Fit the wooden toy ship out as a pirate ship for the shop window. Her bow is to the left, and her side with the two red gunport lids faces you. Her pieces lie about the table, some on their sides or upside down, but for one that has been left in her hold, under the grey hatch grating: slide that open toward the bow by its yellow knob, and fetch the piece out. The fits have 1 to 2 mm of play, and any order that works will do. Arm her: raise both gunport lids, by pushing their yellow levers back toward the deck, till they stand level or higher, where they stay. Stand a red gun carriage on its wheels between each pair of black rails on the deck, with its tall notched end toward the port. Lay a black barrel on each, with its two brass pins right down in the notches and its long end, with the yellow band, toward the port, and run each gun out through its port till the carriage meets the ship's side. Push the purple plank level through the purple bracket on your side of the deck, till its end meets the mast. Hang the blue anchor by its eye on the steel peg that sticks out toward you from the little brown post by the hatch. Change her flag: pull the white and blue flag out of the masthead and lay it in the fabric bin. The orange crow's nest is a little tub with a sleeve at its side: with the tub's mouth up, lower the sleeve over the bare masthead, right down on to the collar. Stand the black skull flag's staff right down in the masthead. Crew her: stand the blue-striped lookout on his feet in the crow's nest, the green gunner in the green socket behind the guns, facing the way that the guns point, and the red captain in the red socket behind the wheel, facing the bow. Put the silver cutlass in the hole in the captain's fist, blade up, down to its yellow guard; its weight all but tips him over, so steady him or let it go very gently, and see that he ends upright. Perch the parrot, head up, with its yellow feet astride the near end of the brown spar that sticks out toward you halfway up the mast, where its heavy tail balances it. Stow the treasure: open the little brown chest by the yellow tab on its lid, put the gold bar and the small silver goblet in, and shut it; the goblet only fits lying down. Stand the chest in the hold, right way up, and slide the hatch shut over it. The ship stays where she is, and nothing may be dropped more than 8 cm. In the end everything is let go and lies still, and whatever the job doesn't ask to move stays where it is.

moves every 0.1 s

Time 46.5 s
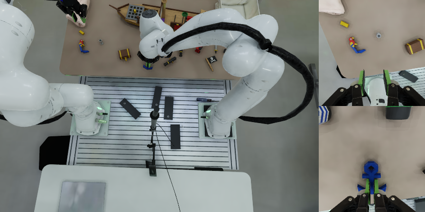C575 R489747384496599484596500472009e575622335 L405689415501600499598499479038e395617297

R500490501500500500492
R499479501500500500492
R496473505504500499492
R492477510509500498492
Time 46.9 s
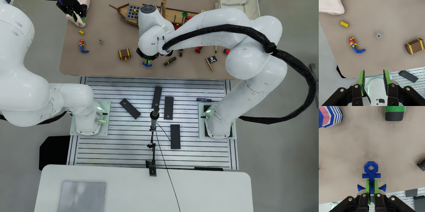C575 R487739386496599489596501472009e576621332 L405689415501600499598499479038e395617297

R486482520516499496492
R481480527521499495492
R479482532524499495492
R478488532524499495492
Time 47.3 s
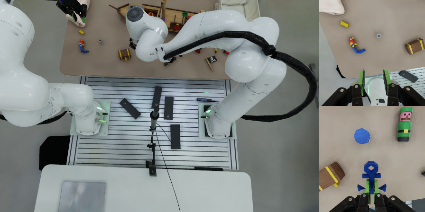C575 R480731397503598519597502475009e574621331 L405689415501600499598499479038e395617297

R478496533524499494492
R477498534524500494492
R477499533524500494492
R478499533524499495492
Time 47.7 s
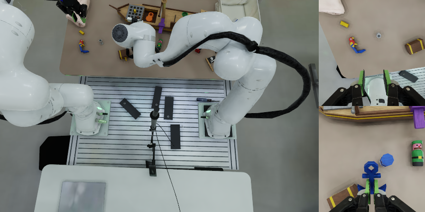C575 R471730410510585551597502477009e565626335 L405689415501600499598499479038e395617297

R480499533524499495492
R482499533524500494492
R491500532525500494492
R498501531525500494492
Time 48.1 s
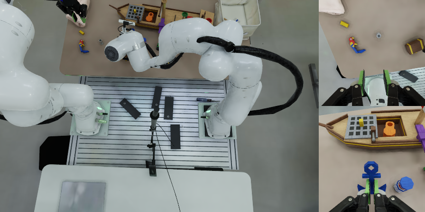C575 R466730423516561577598501478009e555633337 L405689415501600499598499479038e395617297

R507502528522499495492
R510501525519499496492
R509502522513499497492
R508504520509500498492
